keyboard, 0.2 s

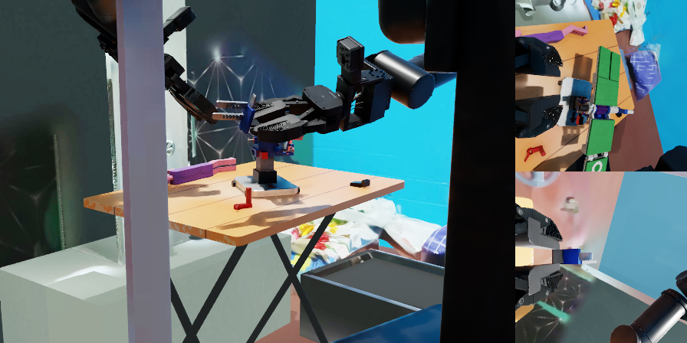R -6 143 1128, -89 16 -42, -45 -42 79, 22. L -102 156 1359, 63 71 32, 46 0 -89, 29. Camera 311, 0 20 98, 100 0 0

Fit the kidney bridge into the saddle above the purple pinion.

R> r19 w12 i4 q5 j5 x22 L> f1
